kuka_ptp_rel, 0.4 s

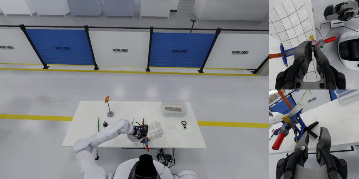R joints -101 -44 38 -111 -30 27 -54, 310 -176 148, 99 13 2, 13 -91 -39, 27. L joints 18 -51 -21 -105 25 -36 -46, 370 -35 268, -1 -74 -67, -99 11 -10, 3. Camera -101 44 1323, 70 2 -71, 3 -100 0

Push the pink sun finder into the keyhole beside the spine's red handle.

L: PTP_REL {A1 0.03, A2 -3.86, A3 2.97, A4 4.74, A5 -2.98, A6 -2.81, A7 -1.67}
L: GRIP(0.0)
